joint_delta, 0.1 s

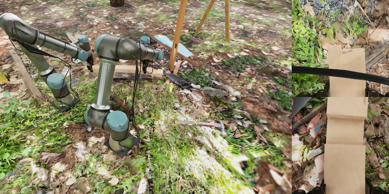R joints 103 -58 88 -126 -88 -101, 643 -7 142, 10 6 -99, -90 -41 -11, 59. L joints 80 -100 140 -135 -86 42, 370 396 139, 10 6 -99, 78 62 12, 51. Camera -418 -825 1040, 59 45 -67, 61 -79 0

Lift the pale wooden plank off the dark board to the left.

R501497499500499501460 L500497499502502500460
